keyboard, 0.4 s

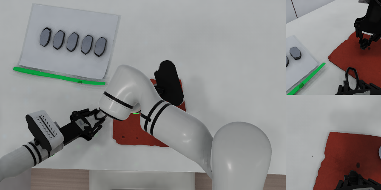R -101 790 47, 1 100 2, 27 2 -96, 22. L -252 794 8, 52 74 43, 64 0 -77, 29. Camera 843, -14 99 9, 99 14 0

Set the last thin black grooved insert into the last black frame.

R> a16 f1 s4 q7 x5 L> d47 f11 w6 e8 x11
